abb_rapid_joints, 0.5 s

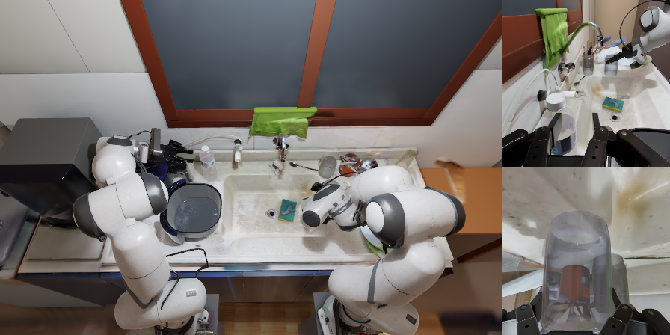R joints -34 13 41 -150 -125 134 -27, 513 -328 100, 68 -44 -59, 55 84 1, 75. L joints 11 24 14 -108 -67 90 136, 587 300 261, 11 -92 -38, -99 -12 -2, 42. Camera -124 42 1277, 54 0 -84, -1 -100 0
T_ROB_R: MoveAbsJ [-34.3,13.1,41.0,-149.9,-125.1,133.8,-26.8], vmax, fine, tool0;
T_ROB_R: g_MoveTo 75.0;
T_ROB_L: MoveAbsJ [11.0,23.8,14.4,-108.5,-66.7,89.6,136.3], vmax, fine, tool0;
T_ROB_L: g_MoveTo 41.8;

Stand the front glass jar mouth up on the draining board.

T_ROB_R: MoveAbsJ [-34.0,-9.8,41.6,-156.4,-96.0,156.3,-45.9], vmax, fine, tool0;
T_ROB_R: g_MoveTo 34.8;
T_ROB_L: MoveAbsJ [8.8,11.6,13.1,-122.1,-68.4,91.5,134.9], vmax, fine, tool0;
T_ROB_L: g_MoveTo 42.1;
